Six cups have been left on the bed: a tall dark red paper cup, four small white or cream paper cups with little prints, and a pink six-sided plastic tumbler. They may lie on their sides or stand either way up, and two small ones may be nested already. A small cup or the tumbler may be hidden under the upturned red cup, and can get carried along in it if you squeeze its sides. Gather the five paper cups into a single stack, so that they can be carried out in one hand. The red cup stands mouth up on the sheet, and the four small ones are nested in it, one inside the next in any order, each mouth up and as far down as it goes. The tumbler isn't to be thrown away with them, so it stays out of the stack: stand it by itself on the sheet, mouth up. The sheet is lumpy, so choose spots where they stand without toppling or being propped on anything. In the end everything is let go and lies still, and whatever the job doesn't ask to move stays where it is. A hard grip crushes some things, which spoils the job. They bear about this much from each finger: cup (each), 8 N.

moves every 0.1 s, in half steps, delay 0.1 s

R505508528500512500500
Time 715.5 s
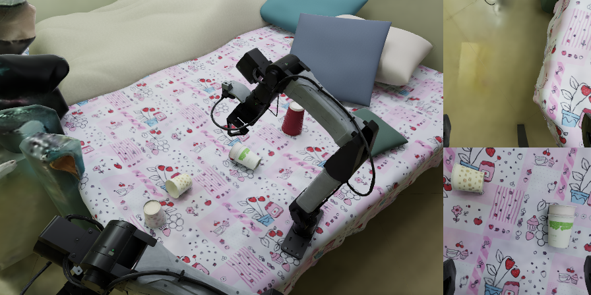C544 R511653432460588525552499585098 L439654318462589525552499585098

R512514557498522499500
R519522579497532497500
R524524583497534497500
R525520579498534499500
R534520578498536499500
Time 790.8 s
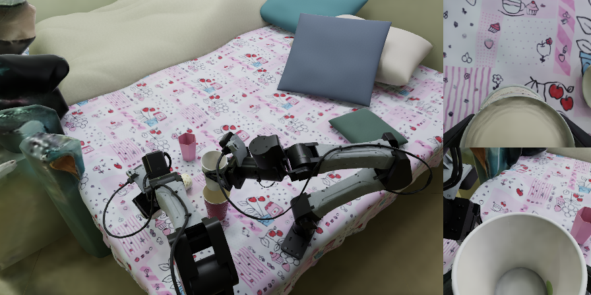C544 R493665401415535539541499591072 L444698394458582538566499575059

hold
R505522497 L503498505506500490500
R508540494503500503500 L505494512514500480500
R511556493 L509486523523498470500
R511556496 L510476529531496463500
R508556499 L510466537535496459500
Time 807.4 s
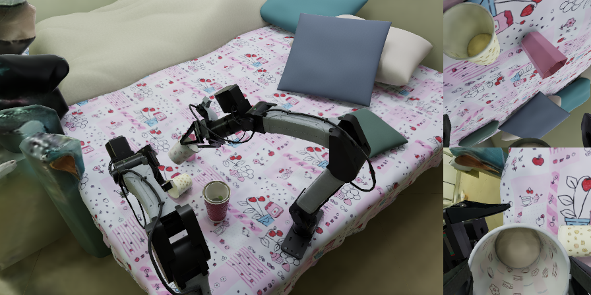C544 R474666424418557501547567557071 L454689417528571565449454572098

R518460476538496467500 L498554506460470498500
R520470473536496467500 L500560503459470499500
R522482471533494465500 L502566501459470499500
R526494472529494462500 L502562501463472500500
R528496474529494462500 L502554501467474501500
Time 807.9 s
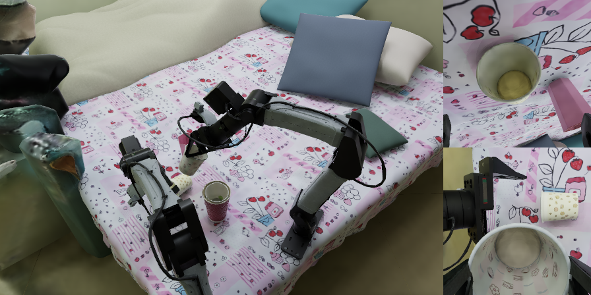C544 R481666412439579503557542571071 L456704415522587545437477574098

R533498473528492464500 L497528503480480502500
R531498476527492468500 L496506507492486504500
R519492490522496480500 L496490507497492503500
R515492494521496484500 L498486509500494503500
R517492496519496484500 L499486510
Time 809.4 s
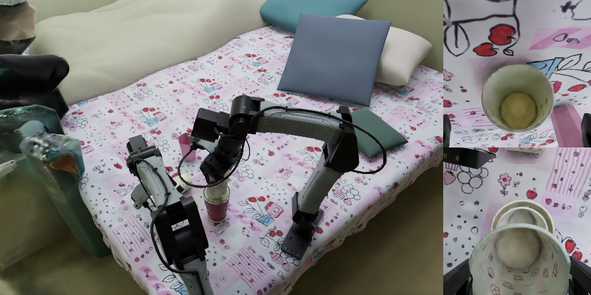C544 R495672399476596514553501585071 L456707416518590539431483570098

R494484508506504502500
R492484506506504505500
R492484506506504505500
R492484506503504505500
R493488505503504505500
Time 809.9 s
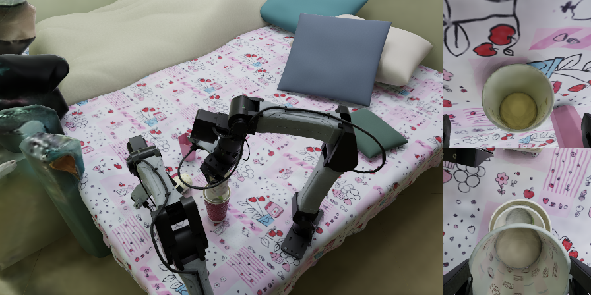C544 R495671399475596516553499585071 L456707416518590539431483570098

R497494503
hold
hold
hold
hold
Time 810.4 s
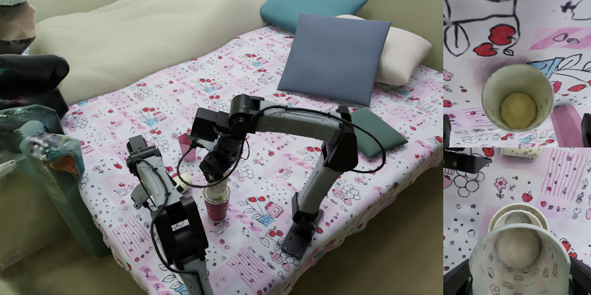C544 R495671400475595518554499584071 L456707416518590539431483570098

R497518500 L507522514502498501500
R496538505 L511544527503496500500
R505562504501500498500 L517564530
R516574503501498493500 L523584517493496496500
R519552503501498493500 L517570504491496495500
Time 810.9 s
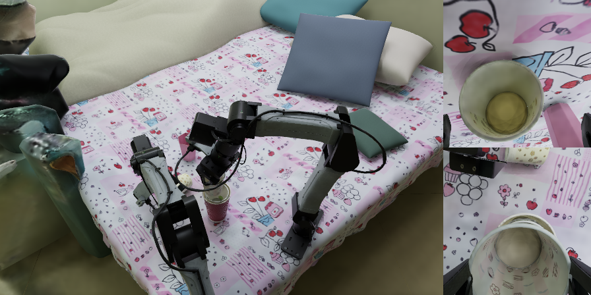C544 R492677400472594518554500584071 L457712422516589543431478569098

R519546503 L511544496493496496500
R519548503 L505522494495496496500
R521558502499500492500 L502516494
R524558502500500487500 L504516493
R529564503500500482500 L504516493
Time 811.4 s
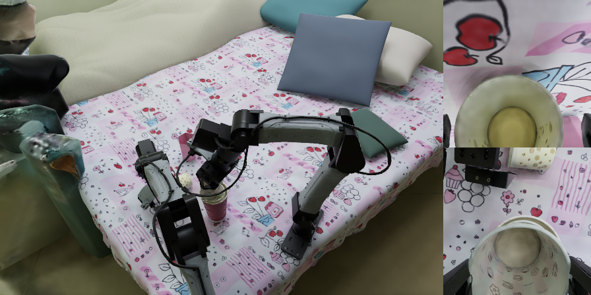C544 R491681400468593519554502584071 L458716422516589542430480569098

R521554502500498484500 L504516493
R513542503501498490500 L502512494
R513542503499498492500 L501506496
R516542503499498492500
R516542503499498492500
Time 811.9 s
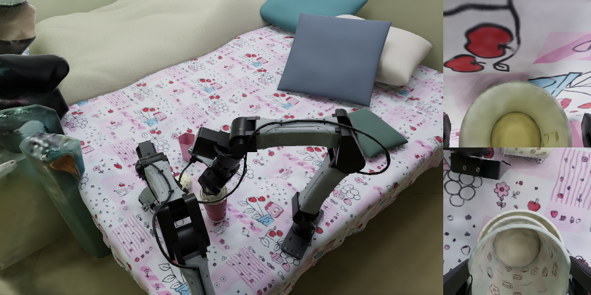C544 R492687401470594519554500584071 L459718421517590541430482569098

R516536503499498492500
R518532500498498490500
R517526499498498490500
R514524499498498490500
R516524500499498492500
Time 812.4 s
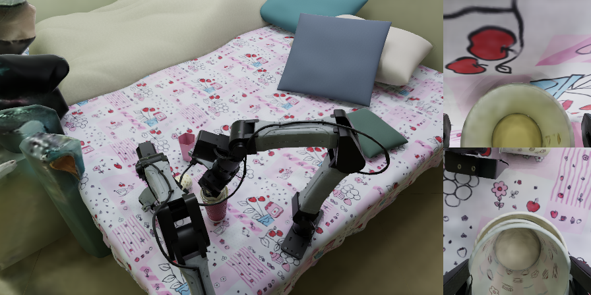C544 R492688401471594519555500584071 L459718421517590540430482569098

R516524500498498493500
R513520500498498493500
R507510498
R504506498
R504506498
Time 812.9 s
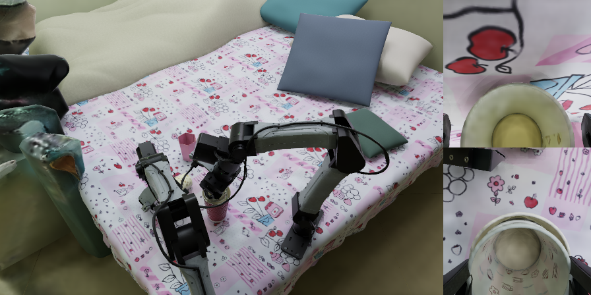C544 R494691401473594519554498584071 L459718421517590540430482569098

R504504498
R501504498
hold
hold
R501502498498500499520 L500500500500502500471
R501502498498500499520 L500500500500502500471
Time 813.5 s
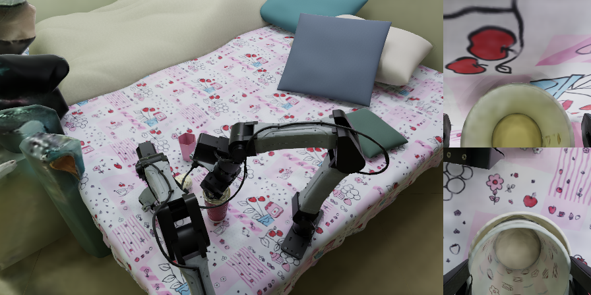C544 R494692400474595518553499585080 L459718421517590540430482569083

R499498502500500500510 L500500500500502500486
R499496504
R499496504
R499496502
R499496502
R499496502
R505470497 L499468502
R514442493 L499436502
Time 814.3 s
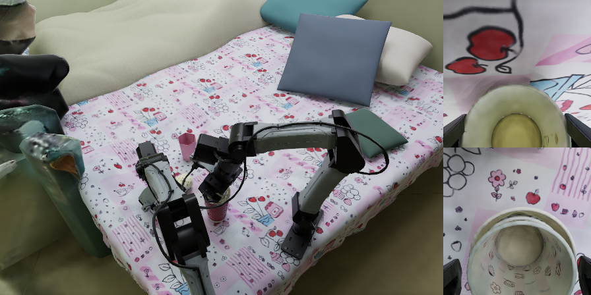C544 R496692400477596517553498585089 L459718420518591538430485569070

R509420518504506508500 L495414512505500504500
R501408545504512517500 L493410518509500505500
R507422566504516517500 L493444515507500504500
R511432574503516515500 L494478510
R513442571501512514500 L498500506
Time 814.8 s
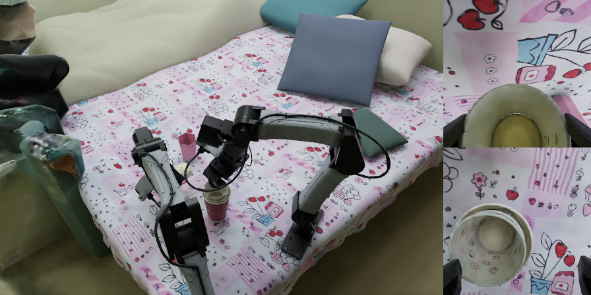C544 R500681409478596520562498579089 L459704421517590540430482569070

R517446570501510514500 L499502504
R523446566502508513500 L497498503
R525446563502506513500 L496494505
R526446562504506514500 L497494503
R531446560506506515500 L500496503
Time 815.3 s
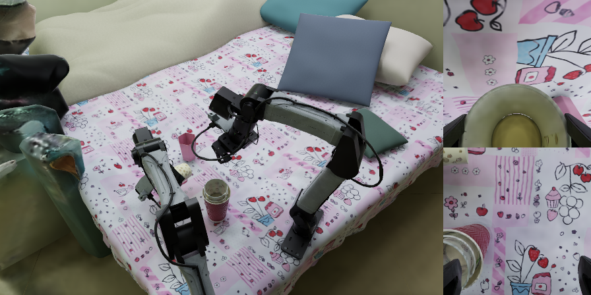C544 R507674426478595523571500570089 L458704422517590540430482569070

R535448558507506514500
R539446554507506514500
R538446545508506512500
R532450537508504512500
R525456529508502512500
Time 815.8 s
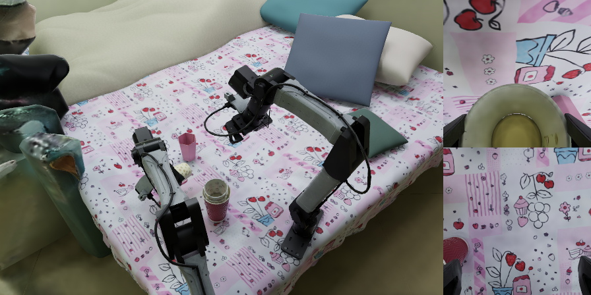C544 R517668438478593528578500563089 L458704422517590540430482569070

R514462517507500511500
R511466512508498509500
R509466511508498509500
R511466512508500509500
R508466509508500509500
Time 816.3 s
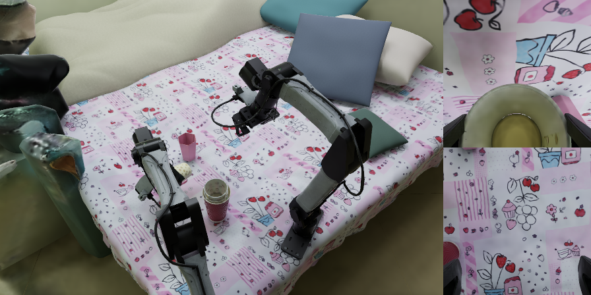C544 R521666442478593530580500561089 L458704422517590540430482569070

R508466506508500509500
R508468506506500508500
R508468506508500509500
R505468507508500509500
R500472503506498508500
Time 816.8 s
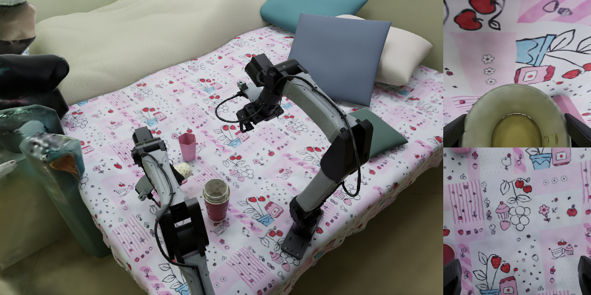C544 R524664444478593531581500559089 L458704422517590540430482569070

R497472500506498508500
R494474498506498508500
R493476499505498510500
R493476499505498510500
R493476499506498508500
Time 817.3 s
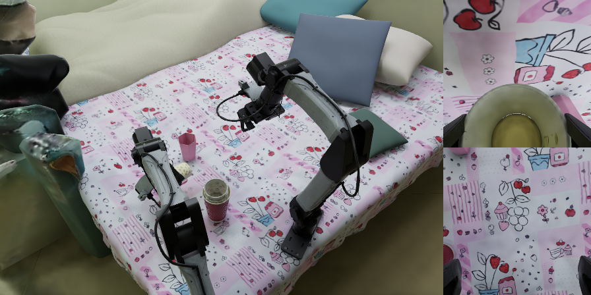C544 R524663444477592531581500559089 L458704422517590540430482569070

R496480499505498507500
R498486499503500505500
R498492499
hold
hold
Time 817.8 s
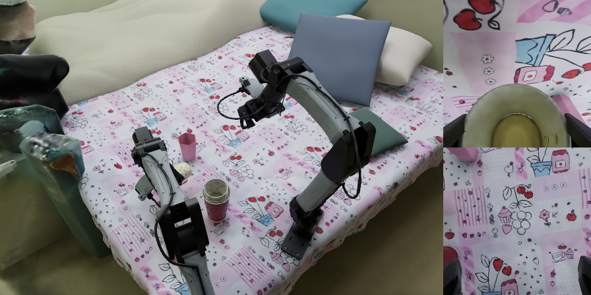C544 R523661444474591533580502560089 L458704422517590540430482569070

hold
L504482498502506510500
L507462498504512519500
L514440493505522531500
L521412491509528539500
L523394485512534544500
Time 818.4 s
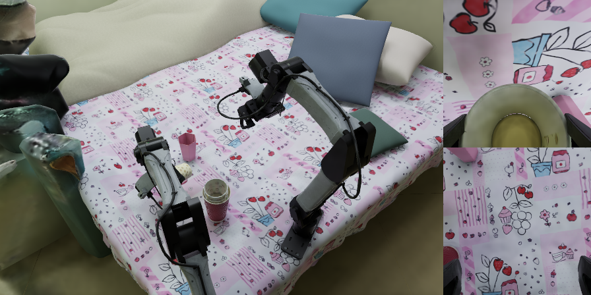C544 R523661444474591533580502560089 L459701422511591540438475574070

L521392481511534546500
L518402479510534547500
L517414477507534548500
L518422476504536548500
L516422475504536548500
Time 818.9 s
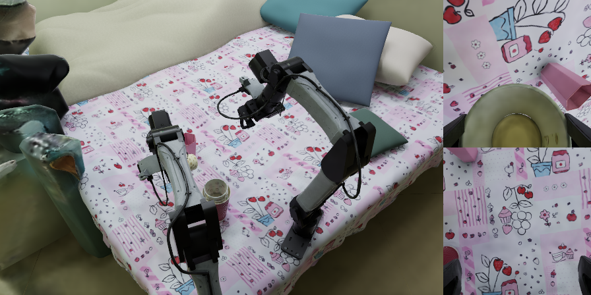C544 R523661444474591533580502560089 L464685419496589545464456582070

L518424473503536549500
L519424471501536548500
L522430471500536550500
L522434471500536550500
L522440471497534550500
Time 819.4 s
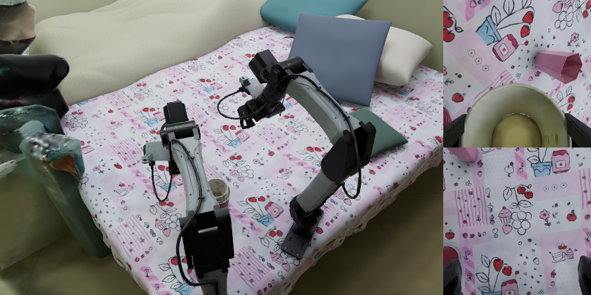C544 R523661444474591533580502560089 L469673416482585549497449586070

L520444470497534550500
L522450471496534549500
L523454470494534550500
L525458471494534550500
L526462469493534549500
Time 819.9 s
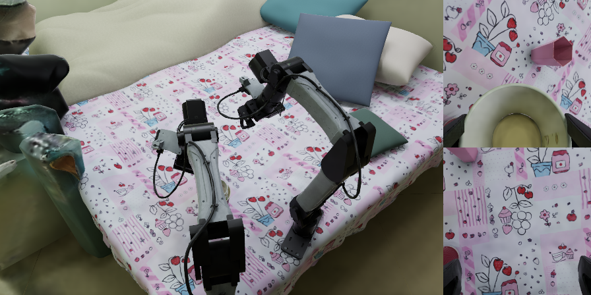C544 R523661444474591533580502560089 L475666413471579554529454584070

L529468469493534549500
L529472472491532550500
L533478470490532549500
L533482470490532549500
L534486469491532550500
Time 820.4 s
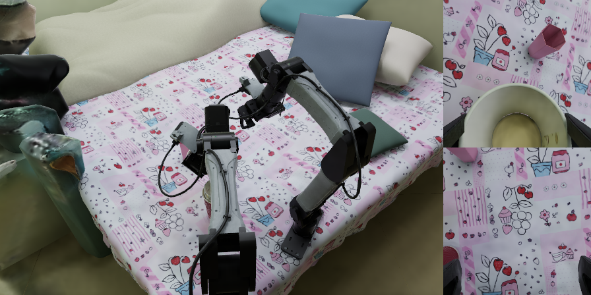C544 R523661444474591533580502560089 L483663410462572558558469575070

L536490467491532550500
L520490473492522538500
L516492475493518533500
L514494478497514531500
L522496474495516530500
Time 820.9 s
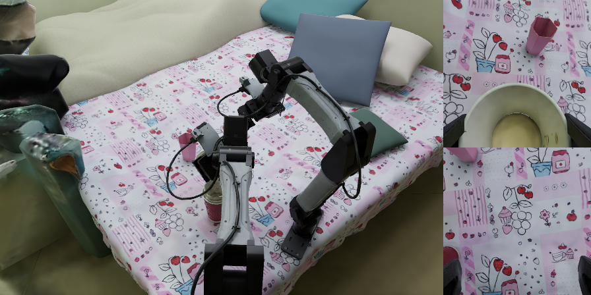C544 R523661444474591533580502560089 L490664407457565563575486565070

L519492477495514527500
L512490479496510523500
L510492479499508520500
L510494479500508518500
L511494481499508517500
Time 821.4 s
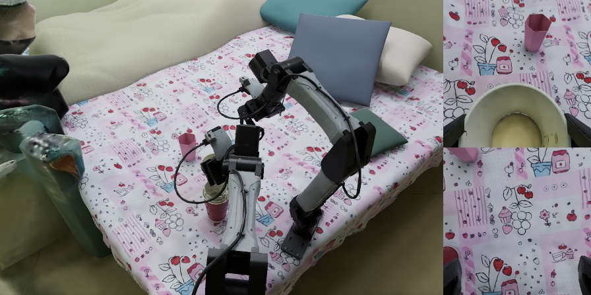C544 R523661444474591533580502560089 L494666405455561565581497559070

L511492481500506516500
L506490484500504513500
L502490486501502508500
L496486489500500506500
L499488489
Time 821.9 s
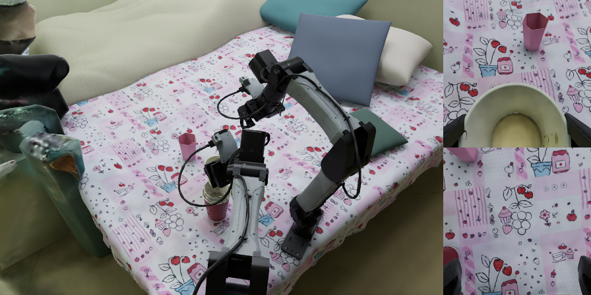C544 R523661444474591533580502560089 L495666404454559566583502556070

L499486489
L498486490
L499490492
L501496493
L501502496
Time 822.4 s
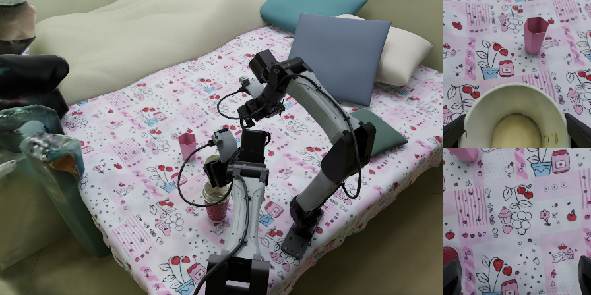C544 R523661444474591533580502560089 L495664403453557567582502557070

L500506497
L498504499
hold
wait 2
L497520500
L494540500503500500500
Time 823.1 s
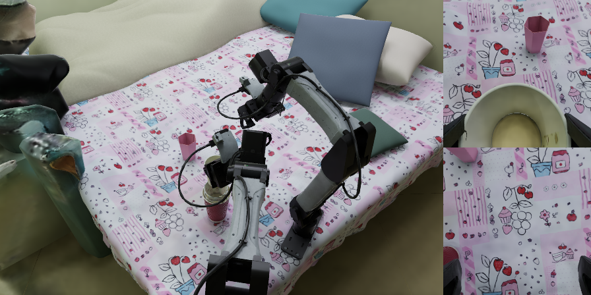C544 R523661444474591533580502560089 L495665402452558566582503556070

L493556502
L493558499
L494536500
L496528502
L498524506
